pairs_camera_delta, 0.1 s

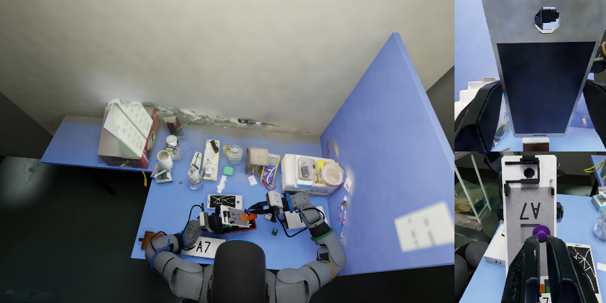R 87 206 804, -96 21 17, -9 -85 52, 6. L 21 235 817, 85 -35 -38, 13 86 -49, 64. Camera 1026, 2 -50 -87

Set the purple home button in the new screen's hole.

R: position x=-32 y=-4 z=-37 rotation rx=+0.5 ry=-10.2 rz=+2.7 grip=-5 | L: position x=+0 y=+0 z=+0 rotation rx=+0.0 ry=+0.0 rz=-0.1 grip=-11
